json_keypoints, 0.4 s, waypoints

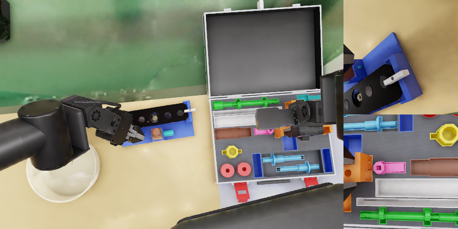R 223 -269 89, 0 1 -100, 99 -15 0, 24. L 281 122 70, -27 -42 -87, 84 -54 0, 0. Camera 190 50 904, 15 -3 -99, -22 -98 0
{"right": {"points": [222.8, -270.4, 209.4, 201.2, -265.9, 89.4, 244.7, -272.4, 89.4]}, "left": {"points": [313.9, 172.3, 173.9, 289.9, 116.5, 70.0, 273.0, 127.3, 70.0]}}

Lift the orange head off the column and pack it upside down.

{"right": {"points": [223.4, -268.9, 194.8, 213.1, -267.3, 74.8, 232.9, -270.2, 74.7]}, "left": {"points": [313.5, 172.2, 174.1, 289.4, 116.5, 70.1, 272.6, 127.2, 70.2]}}
